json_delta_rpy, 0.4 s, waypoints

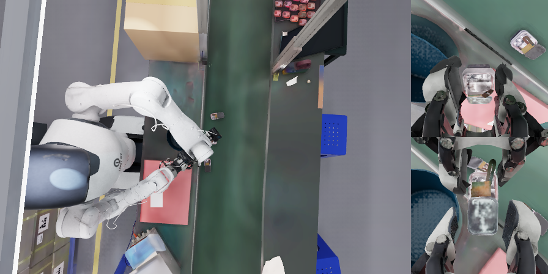R 414 42 118, 64 58 -50, 67 -74 0, 57. L 456 77 115, 0 1 -100, 66 -75 0, 37. Camera 480 83 1281, 0 5 -100, 100 7 0

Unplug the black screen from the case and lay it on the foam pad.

{"right": {"position": {"x": 6.7, "y": 4.3, "z": -3.0}, "rotation": {"roll": 0.0, "pitch": -0.1, "yaw": -0.2}}, "left": {"position": {"x": 0.9, "y": 0.6, "z": 0.4}, "rotation": {"roll": -0.1, "pitch": -0.1, "yaw": 0.1}, "grip": 0.00}}
